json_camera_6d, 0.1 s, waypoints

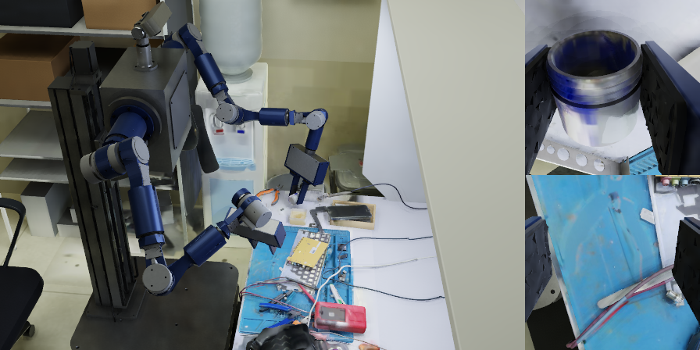R 6 208 1760, 19 49 85, 91 24 -34, 52. L 117 79 2096, -24 89 38, 62 44 -65, 34. Camera 1288, 0 -83 -56
{"right": {"position": [0.006, 0.208, 1.760], "rotation": [0.373, -0.836, 0.403, 0.908, 0.239, -0.344], "gripper": 0.052}, "left": {"position": [0.117, 0.079, 2.096], "rotation": [0.749, -0.080, 0.657, 0.618, 0.441, -0.651], "gripper": 0.034}}

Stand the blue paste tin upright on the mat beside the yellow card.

{"right": {"position": [0.005, 0.208, 1.761], "rotation": [0.373, -0.835, 0.404, 0.908, 0.240, -0.344], "gripper": 0.052}, "left": {"position": [0.118, 0.060, 2.082], "rotation": [0.943, 0.067, 0.326, 0.251, 0.500, -0.829], "gripper": 0.000}}
